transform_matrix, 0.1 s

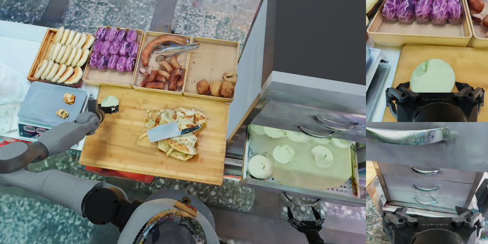R 305 -459 165, 75 31 -58, 39 -92 1, 102. L 411 622 36, 60 23 -77, 36 -93 0, 101. Camera 95 13 1254, 31 14 -94, 42 -91 0
right matrix: 0.528 0.393 0.753 0.305 0.237 -0.919 0.314 -0.459 0.816 0.013 -0.578 0.165; gripper: 0.102
left matrix: 0.716 0.355 0.601 0.411 0.274 -0.935 0.227 0.622 0.643 0.002 -0.766 0.036; gripper: 0.101

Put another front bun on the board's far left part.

left matrix: 0.718 0.354 0.599 0.408 0.273 -0.935 0.225 0.620 0.640 0.002 -0.768 0.045; gripper: 0.102
